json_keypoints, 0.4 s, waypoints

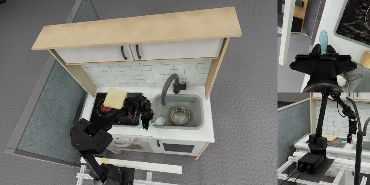R 237 -110 118, -29 4 -96, 90 34 -26, 17. Camera 8 -250 828, 47 23 -85, 14 -97 -19
{"arm": {"points": [272.1, -114.7, 233.0, 220.3, -115.9, 123.2, 253.9, -103.5, 113.5]}}

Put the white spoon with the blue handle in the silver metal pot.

{"arm": {"points": [275.5, -214.5, 222.7, 229.1, -199.7, 112.5, 248.1, -197.1, 106.7]}}
